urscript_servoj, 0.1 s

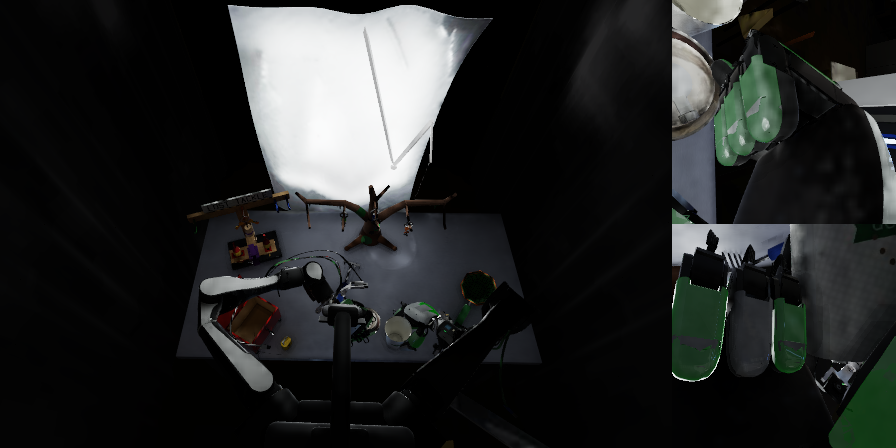R joints -85 -44 42 5 64 -34, 242 -185 60, -31 85 -42, -95 -29 13, 67, tips 37 118 70, 41 24 77, 23 75 5, 37 73 -8, 46 76 -27. L joints 21 -78 63 113 -73 49, 265 -75 128, 20 -47 -86, -93 -38 -1, 61, tips 18 -115 84, 20 -27 87, 17 -74 18, 35 -74 8, 51 -73 -3. Camera -157 2 1291, 56 2 -83, 4 -100 0
servoj([-1.4836, -0.7663, 0.7324, 0.0874, 1.1175, -0.5878]) # right
rq_move(74) # right
set_thumb([0.037, 0.118, 0.070]) # right
set_index([0.041, 0.024, 0.077]) # right
set_middle([0.023, 0.075, 0.005]) # right
set_ring([0.037, 0.073, -0.008]) # right
set_little([0.046, 0.076, -0.027]) # right
servoj([0.3657, -1.3531, 1.0967, 1.9652, -1.2721, 0.8575]) # left
rq_move(92) # left
set_thumb([0.018, -0.115, 0.084]) # left
set_index([0.020, -0.027, 0.087]) # left
set_middle([0.017, -0.074, 0.018]) # left
set_ring([0.035, -0.074, 0.008]) # left
set_little([0.051, -0.073, -0.003]) # left

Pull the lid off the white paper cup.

rq_move(190) # right
set_thumb([0.037, 0.119, 0.070]) # right
servoj([0.4498, -1.3555, 1.1259, 1.9480, -1.2519, 0.9472]) # left
rq_move(120) # left
